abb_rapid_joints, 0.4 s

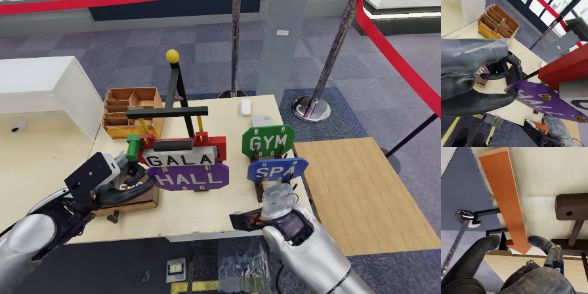R joints -26 -2 36 -72 72 54 33, 399 -196 35, -17 -50 -85, 98 -13 -13, 39, tips 72 93 129, 61 142 130, 38 110 68, 21 117 74, -1 120 70. L joints -35 31 -51 -90 21 4 3, 435 115 245, -1 -93 -37, -100 0 2, 6, tips 54 -122 122, 41 -135 132, 17 -115 74, -1 -124 83, -22 -128 77. Camera 227 -36 638, 58 0 -82, -4 -100 -3
T_ROB_R: MoveAbsJ [-26.1,-2.3,36.2,-71.9,72.4,53.9,32.8], vmax, fine, tool0;
T_ROB_R: g_MoveTo 38.9;
T_ROB_R: Set_thumb [72.0,93.2,129.4];
T_ROB_R: Set_index [60.5,141.6,130.2];
T_ROB_R: Set_middle [37.6,110.2,68.0];
T_ROB_R: Set_ring [20.6,116.6,74.0];
T_ROB_R: Set_little [-0.9,119.9,69.7];
T_ROB_L: MoveAbsJ [-34.9,31.0,-51.5,-89.7,21.0,4.0,2.5], vmax, fine, tool0;
T_ROB_L: g_MoveTo 5.8;
T_ROB_L: Set_thumb [53.8,-122.4,121.7];
T_ROB_L: Set_index [40.6,-135.0,132.2];
T_ROB_L: Set_middle [16.9,-115.4,74.3];
T_ROB_L: Set_ring [-0.8,-124.4,83.5];
T_ROB_L: Set_little [-22.3,-127.9,77.2];

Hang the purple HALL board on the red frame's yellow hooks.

T_ROB_R: g_MoveTo 42.9;
T_ROB_R: Set_thumb [72.0,93.6,129.3];
T_ROB_R: Set_index [60.4,140.7,130.0];
T_ROB_L: MoveAbsJ [-34.6,31.1,-51.7,-89.9,20.8,4.0,2.8], vmax, fine, tool0;
T_ROB_L: g_MoveTo 8.0;
T_ROB_L: Set_thumb [53.9,-119.3,124.3];
T_ROB_L: Set_index [40.5,-134.7,132.1];
T_ROB_L: Set_ring [-0.8,-124.4,83.4];
